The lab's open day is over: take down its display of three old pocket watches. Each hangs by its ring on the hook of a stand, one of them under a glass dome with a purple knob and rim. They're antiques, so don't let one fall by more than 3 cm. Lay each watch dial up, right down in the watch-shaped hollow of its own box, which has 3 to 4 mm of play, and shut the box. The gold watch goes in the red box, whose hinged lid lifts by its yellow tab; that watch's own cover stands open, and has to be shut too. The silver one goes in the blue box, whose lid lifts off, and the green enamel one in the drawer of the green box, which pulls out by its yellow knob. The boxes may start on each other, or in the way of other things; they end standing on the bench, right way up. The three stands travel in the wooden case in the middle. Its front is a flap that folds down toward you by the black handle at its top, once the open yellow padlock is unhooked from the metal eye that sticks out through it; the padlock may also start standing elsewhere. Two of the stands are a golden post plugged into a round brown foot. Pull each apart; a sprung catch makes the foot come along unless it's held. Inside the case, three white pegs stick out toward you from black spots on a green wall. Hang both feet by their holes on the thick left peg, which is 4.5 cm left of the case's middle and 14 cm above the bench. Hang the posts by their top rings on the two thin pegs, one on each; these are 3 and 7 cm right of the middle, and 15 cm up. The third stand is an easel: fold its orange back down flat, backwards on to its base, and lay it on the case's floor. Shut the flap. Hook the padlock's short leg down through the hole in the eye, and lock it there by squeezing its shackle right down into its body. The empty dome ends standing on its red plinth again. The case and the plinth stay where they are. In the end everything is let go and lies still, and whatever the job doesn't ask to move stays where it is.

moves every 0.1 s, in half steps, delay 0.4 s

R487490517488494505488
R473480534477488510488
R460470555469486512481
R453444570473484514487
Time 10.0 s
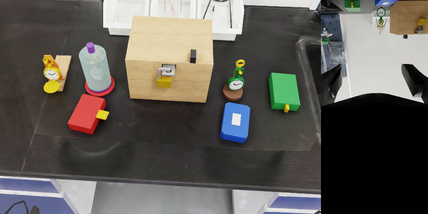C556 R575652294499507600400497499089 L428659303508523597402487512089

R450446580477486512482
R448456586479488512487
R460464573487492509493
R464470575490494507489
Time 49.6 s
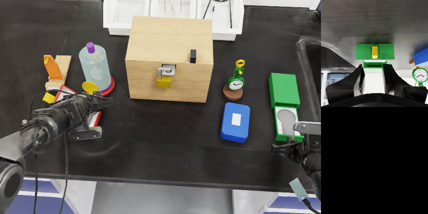C556 R597688356509561578401500512025 L452688391498570571600496507050

L496502498
L498502498
hold
hold
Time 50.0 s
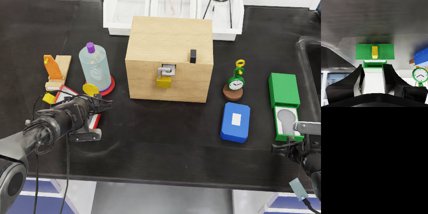C556 R597688356509561578401500512025 L451690391496570571600500506050

hold
hold
hold
L498506500500504498490
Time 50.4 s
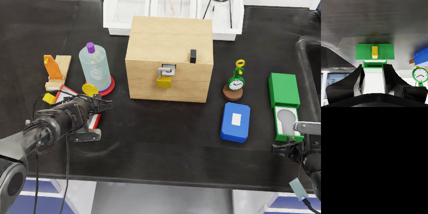C556 R597688356509561578401500512025 L451690391496571571600500506050

L494510502502510496490
L494516502502510496490
L496516504502506496490
L498514504
L500514502
L498516502
L498516502
L496510502
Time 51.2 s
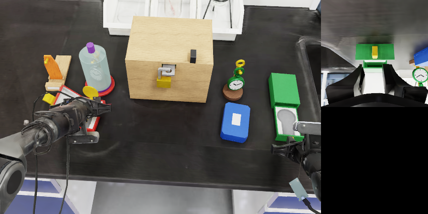C556 R597688356509561578401500512025 L451693391499570571600499502050

L494504500
L494502500
L494502500
L494502500
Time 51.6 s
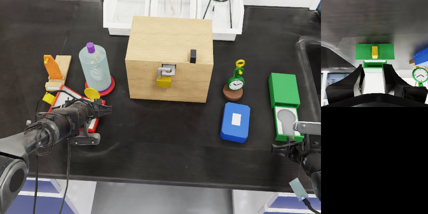C556 R597688356509561578401500512025 L452695391501570571600498500050

L494502500
L494502500
L496502500
hold
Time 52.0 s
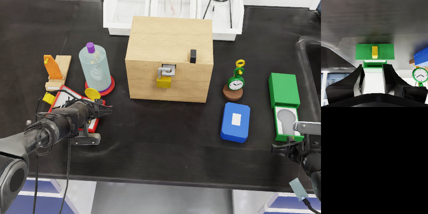C556 R597688356509561578401500512025 L452695391501570571600497500050

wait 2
L500500500500500502514
L498500500500500502514
L500500500500500500510
hold
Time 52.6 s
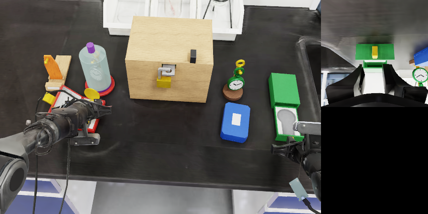C556 R597688356509561578401500512025 L451695391501570571600498501050

hold
hold
L500474494
L501448488
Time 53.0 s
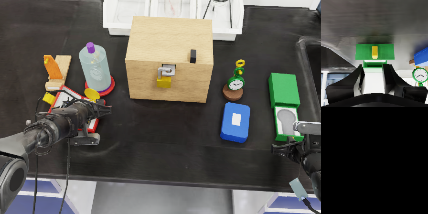C556 R597688356509561578401500512025 L451695391501570571600498501063

L499436488501490490495
L497436488500476478495
L497456492499466466491
L500470496499466464493
L506476500501466462490
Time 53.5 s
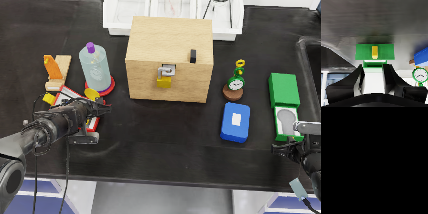C556 R597688356509561578401500512025 L450689390500570571600498502061

L508474503503466460493
L510472505505464458490
L512470505505464458493
L512470505505464458491
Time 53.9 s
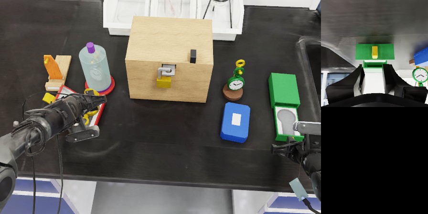C556 R597688356509561578401500512025 L447685388495572569596484524049

L512472505505466458494
L514472505507466457491
L514472505507466457494
L515472507507466457491
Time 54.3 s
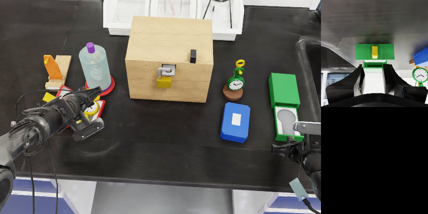C556 R597688356509561578401500512025 L446683387493574567584468544037

L517472507507466457494
L517472509507466457492
L517474511507466457495
L517474511507466457493
